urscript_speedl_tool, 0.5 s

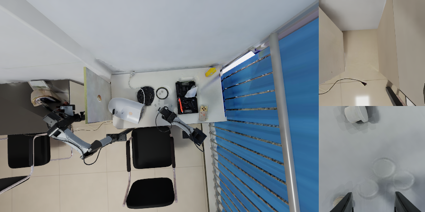R 46 1164 -20, -24 96 12, 51 2 86, 38. L -639 888 -3, -1 88 48, 100 -1 4, 98. Camera 1207, -1 100 5, 100 1 0

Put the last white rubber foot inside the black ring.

speedl(in_tool([-0.039, -0.043, 0.003, 0.01, 0.02, -0.04]), a=5) # right
rq_move(156) # right
speedl(in_tool([0.000, 0.000, 0.000, 0.00, 0.00, 0.00]), a=5) # left
rq_move(0) # left
